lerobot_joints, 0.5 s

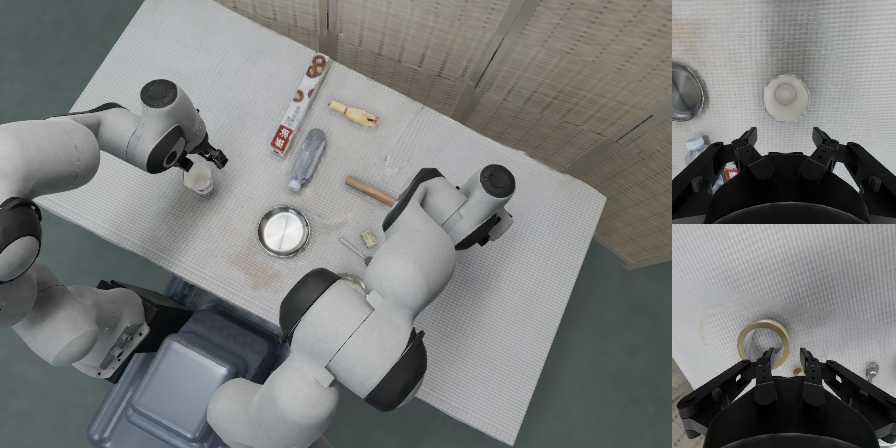R joints -9 27 -7 -114 5 140 46, 592 -409 92, 0 0 -100, -95 32 0, 40. L joints -17 5 14 -147 -3 151 137, 453 231 103, 0 -1 -100, 4 100 -1, 85. Camera 199 -273 1271, 21 11 -97, 46 -89 0
{"right_j1.pos": -8.7, "right_j2.pos": 27.1, "right_j3.pos": -6.8, "right_j4.pos": -113.6, "right_j5.pos": 4.9, "right_j6.pos": 140.5, "right_j7.pos": 45.6, "right_grip.pos": 47, "left_j1.pos": -17.0, "left_j2.pos": 4.5, "left_j3.pos": 14.1, "left_j4.pos": -146.5, "left_j5.pos": -3.3, "left_j6.pos": 151.2, "left_j7.pos": 137.4, "left_grip.pos": 100}

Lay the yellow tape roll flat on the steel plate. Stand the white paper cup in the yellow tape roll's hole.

{"right_j1.pos": -8.9, "right_j2.pos": 31.3, "right_j3.pos": -6.4, "right_j4.pos": -112.9, "right_j5.pos": 5.7, "right_j6.pos": 143.8, "right_j7.pos": 45.1, "right_grip.pos": 47, "left_j1.pos": -17.0, "left_j2.pos": 9.7, "left_j3.pos": 13.1, "left_j4.pos": -150.9, "left_j5.pos": -7.1, "left_j6.pos": 160.1, "left_j7.pos": 140.2, "left_grip.pos": 100}
